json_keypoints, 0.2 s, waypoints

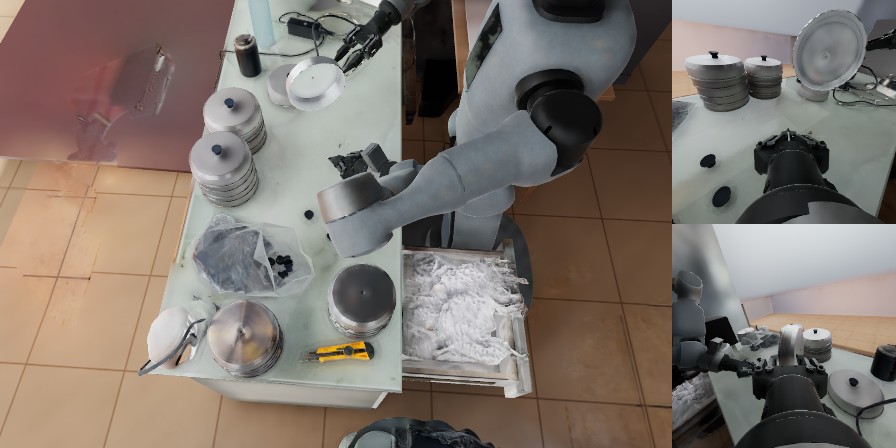R 366 -192 215, 64 69 -33, 68 -71 -17, 43. L 379 -24 42, 62 -56 -54, -61 -78 11, 5. Camera 315 693 1059, 3 -46 -89, -100 -7 0
{"right": {"points": [288.7, -275.6, 254.4, 343.9, -169.7, 220.4, 387.2, -214.8, 209.6]}, "left": {"points": [304.1, 43.5, 107.5, 370.9, -34.0, 43.6, 386.4, -14.2, 40.8]}}

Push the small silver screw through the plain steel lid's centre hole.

{"right": {"points": [288.7, -275.7, 254.2, 358.7, -185.3, 216.6, 372.4, -199.5, 213.2]}, "left": {"points": [321.1, 39.2, 130.0, 379.8, -47.1, 69.8, 392.5, -32.5, 64.7]}}
